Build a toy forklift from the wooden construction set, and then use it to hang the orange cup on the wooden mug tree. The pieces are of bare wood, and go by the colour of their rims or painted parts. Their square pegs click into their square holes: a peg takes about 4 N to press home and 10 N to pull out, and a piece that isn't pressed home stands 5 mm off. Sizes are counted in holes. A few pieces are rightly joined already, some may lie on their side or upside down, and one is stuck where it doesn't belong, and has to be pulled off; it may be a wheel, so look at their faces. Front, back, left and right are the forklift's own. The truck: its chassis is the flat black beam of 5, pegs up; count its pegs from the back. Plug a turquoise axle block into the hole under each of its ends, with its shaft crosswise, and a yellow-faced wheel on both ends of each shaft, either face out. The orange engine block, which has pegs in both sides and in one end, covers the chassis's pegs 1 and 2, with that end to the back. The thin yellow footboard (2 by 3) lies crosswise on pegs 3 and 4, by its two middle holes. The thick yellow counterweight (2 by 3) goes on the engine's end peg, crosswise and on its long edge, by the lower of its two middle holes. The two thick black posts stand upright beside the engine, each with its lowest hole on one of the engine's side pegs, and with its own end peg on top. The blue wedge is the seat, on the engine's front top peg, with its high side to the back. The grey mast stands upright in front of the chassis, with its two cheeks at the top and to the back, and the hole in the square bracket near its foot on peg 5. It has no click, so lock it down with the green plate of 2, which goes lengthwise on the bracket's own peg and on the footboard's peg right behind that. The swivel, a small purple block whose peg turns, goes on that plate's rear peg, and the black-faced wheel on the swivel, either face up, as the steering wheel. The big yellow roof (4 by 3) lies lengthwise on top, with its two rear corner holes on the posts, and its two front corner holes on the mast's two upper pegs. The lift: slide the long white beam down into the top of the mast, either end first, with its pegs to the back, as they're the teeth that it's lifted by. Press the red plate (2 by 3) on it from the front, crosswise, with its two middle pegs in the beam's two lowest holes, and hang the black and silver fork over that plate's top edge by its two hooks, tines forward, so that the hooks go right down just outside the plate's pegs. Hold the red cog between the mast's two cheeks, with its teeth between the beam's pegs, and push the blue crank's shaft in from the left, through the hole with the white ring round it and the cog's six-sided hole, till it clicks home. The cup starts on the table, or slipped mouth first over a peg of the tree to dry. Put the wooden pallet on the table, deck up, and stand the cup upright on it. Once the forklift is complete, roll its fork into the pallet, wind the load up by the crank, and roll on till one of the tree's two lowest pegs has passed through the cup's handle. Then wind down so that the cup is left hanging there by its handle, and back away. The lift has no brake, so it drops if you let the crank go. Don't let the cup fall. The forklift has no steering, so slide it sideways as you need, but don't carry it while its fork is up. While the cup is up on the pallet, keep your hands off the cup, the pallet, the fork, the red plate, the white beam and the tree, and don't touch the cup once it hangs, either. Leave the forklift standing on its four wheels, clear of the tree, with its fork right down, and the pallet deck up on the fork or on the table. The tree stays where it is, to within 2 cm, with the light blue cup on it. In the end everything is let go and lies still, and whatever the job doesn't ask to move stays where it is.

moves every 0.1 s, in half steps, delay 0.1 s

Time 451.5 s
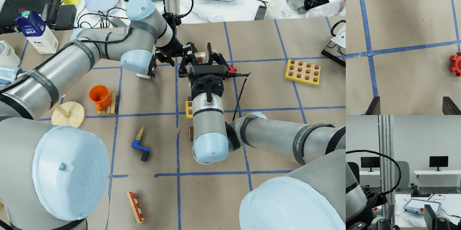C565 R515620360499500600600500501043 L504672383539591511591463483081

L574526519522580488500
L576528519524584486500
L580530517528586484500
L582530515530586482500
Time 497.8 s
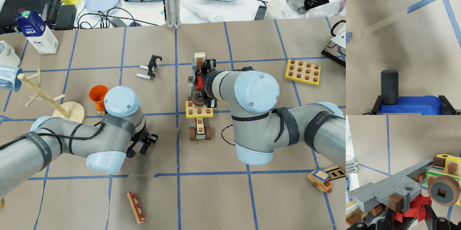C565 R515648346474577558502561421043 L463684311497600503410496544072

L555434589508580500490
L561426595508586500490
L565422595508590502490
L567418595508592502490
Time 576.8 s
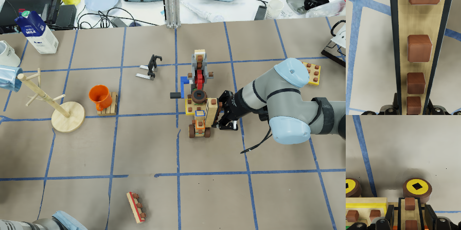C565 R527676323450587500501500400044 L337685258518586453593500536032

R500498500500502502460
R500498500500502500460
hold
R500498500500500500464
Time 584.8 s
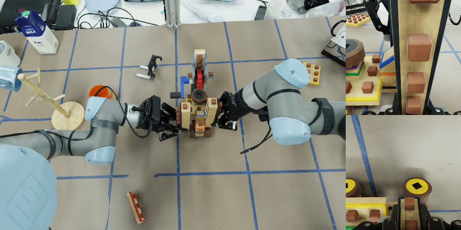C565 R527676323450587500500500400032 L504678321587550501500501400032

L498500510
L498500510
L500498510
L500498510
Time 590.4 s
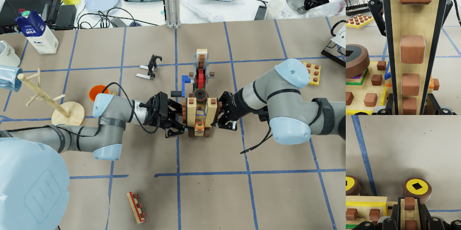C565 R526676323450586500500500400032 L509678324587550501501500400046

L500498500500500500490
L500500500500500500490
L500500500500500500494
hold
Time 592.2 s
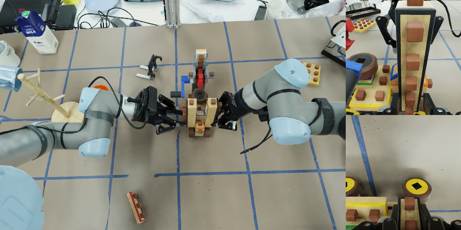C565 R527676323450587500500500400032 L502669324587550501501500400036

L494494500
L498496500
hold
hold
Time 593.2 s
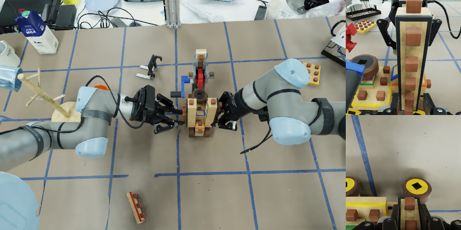C565 R527676323450587500500500400032 L501668324587550502502500400036

R500500500500500500510
R500500500500500500510
hold
hold
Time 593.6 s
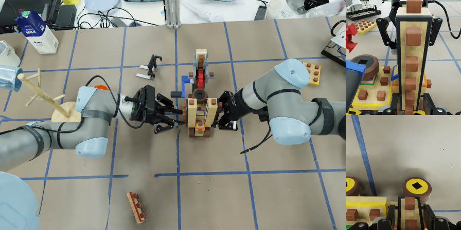C565 R527676323450587500500500400041 L501668324587550502502501400036

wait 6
R524462500
R546422500
R544424500500500500540
R536438500500500500540
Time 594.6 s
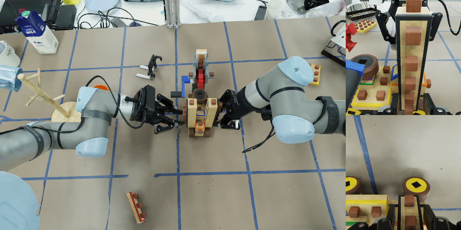C565 R529672323450587500500500400041 L501668324587550501501500400036

R520462500500500500540
R510480500500500500540
R504490500500500500538
R502496500500500500523
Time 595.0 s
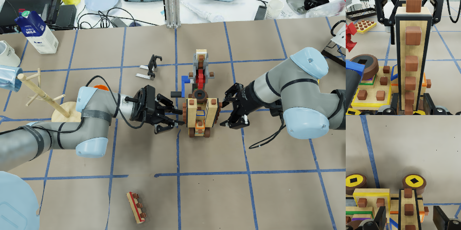C565 R532666323450587500500500400072 L501668324587550501501500400036

R502498500500500500508
R500500500500500500506
hold
hold
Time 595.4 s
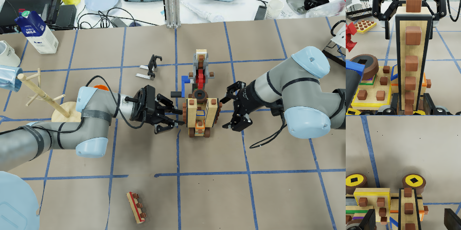C565 R532666323450587500500500400088 L501668324587550501501500400036

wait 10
R514502504
R548506514500504498500
R602514525500508498500
R666522534500512496500
R732528536500516494500
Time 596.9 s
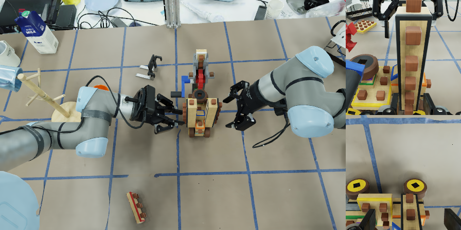C565 R537667324450587501498500400088 L501668324587550501501500400036

R698522528500514496500
R738526516500518494500
R776530497500520496500
R728524492500516496500
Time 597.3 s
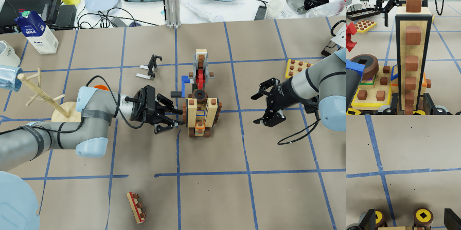C565 R563670328452588504492500400088 L501668324587550501501500400036

R764526467500518498500
R787528439500520498500
R731522444500516500500
R751522415500520500500
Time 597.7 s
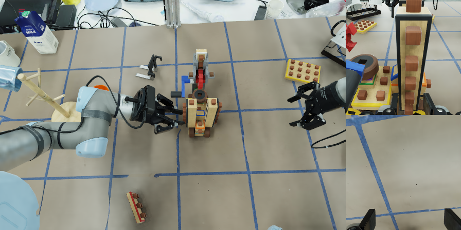C565 R595674325454588507484500401088 L501668324587550501501500400036

R755522389500520502500
R701516406500516502500
R705516384500518504500
R691514372502518504500
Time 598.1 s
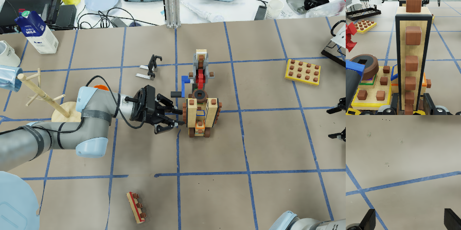C565 R623676315454588511476499403088 L501668324587550501501500400036

R681514364502516504500
R657512370504516504500
R617508397502512504500
R577504429502508502500
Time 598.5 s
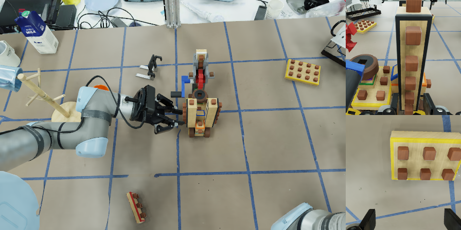C565 R645678299453587514470499405088 L501668324587550501501500400036

R544502458
R524500478
R512500490
R506498496
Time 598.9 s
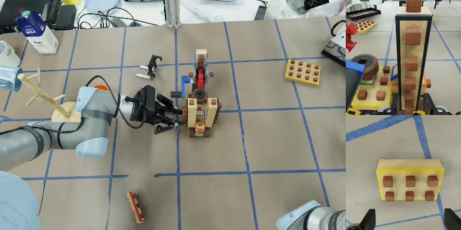C565 R652679293453587516467500406088 L501668324587550501501500400036

R504498498
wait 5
R496508502
R492514502
R488522502
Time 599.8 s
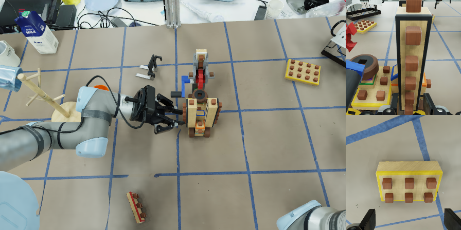C565 R652679292453587516467500406088 L501668324587550501501500400036

R486526502
R484526502502500502500
R486526504
R486524504
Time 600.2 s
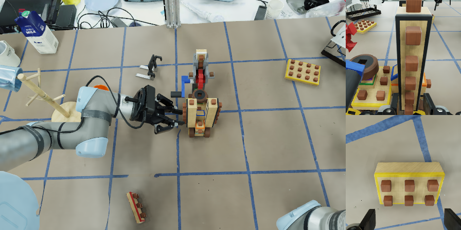C565 R651681293453587516467500406088 L501668324587550501501500400036

R486522504
R488520504
R488518504
R490516502
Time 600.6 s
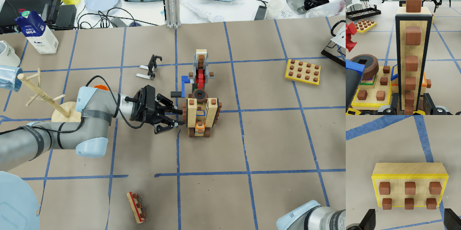C565 R650684293453587517467501406088 L501668324587550501501500400036

R490516502
R490514502
R490514502
R492512502
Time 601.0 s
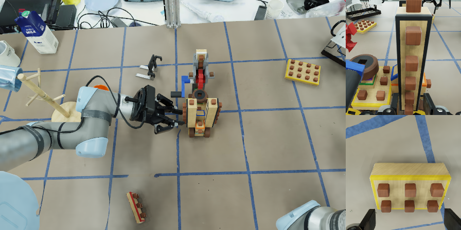C565 R649685293453587517467501406088 L501668324587550501501500400036

R492510502
R492510502
R492510502
R492510502
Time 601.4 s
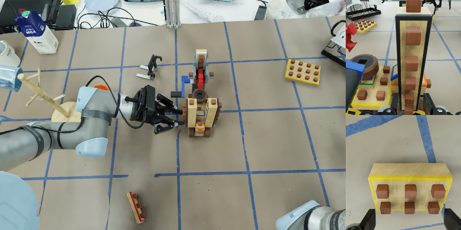C565 R648686294453587517467501406088 L501668324587550501501500400036

R494510502
R494510502
R494510502
R492510502
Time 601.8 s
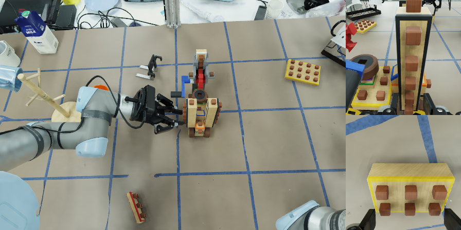C565 R648687294453587517467501406088 L501668324587550501501500400036

R492510502
R492508502
R494506502
R496506500
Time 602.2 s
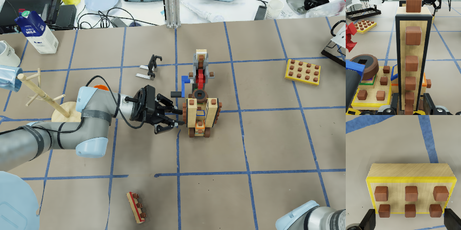C565 R647688294453587517467501406088 L501668324587550501501500400036

R496504500
R498504500
hold
hold
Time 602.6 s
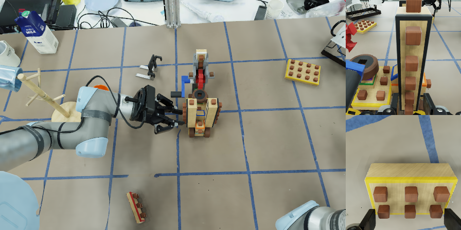C565 R647688294453586517467501406088 L501668324587550501501500400036

hold
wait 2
R500498500500500500460
R500498500500500500460
R500498500500500500460
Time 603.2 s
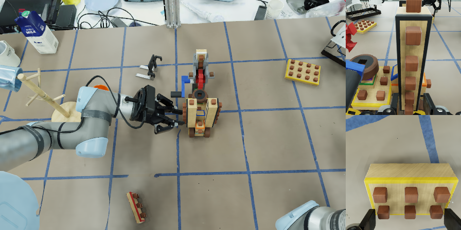C565 R647689294452586517467501406088 L501668324587550501501500400036

hold
R500498500500500500460
R502494500500500500460
R502494500500500500460
